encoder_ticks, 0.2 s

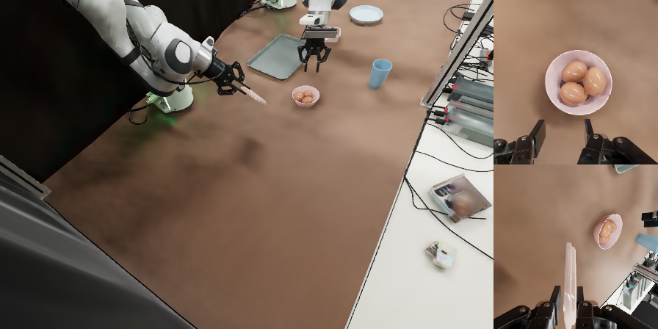R joints -135 34 105 -159 -147 195 -38, 367 -489 205, 57 42 -71, 25 74 63, 20. L joints -44 52 -14 -75 7 148 1, 494 -158 119, 15 -37 -92, -84 -53 8, 48. Camera 853 -1124 863, -36 44 -82, 83 55 -8
514,2441,3240,240,381,4269,1615,20,1551,2635,1891,1194,2131,3733,2063,48

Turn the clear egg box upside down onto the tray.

514,2441,3240,240,381,4269,1615,0,1586,2598,1871,1159,2124,3648,2119,48
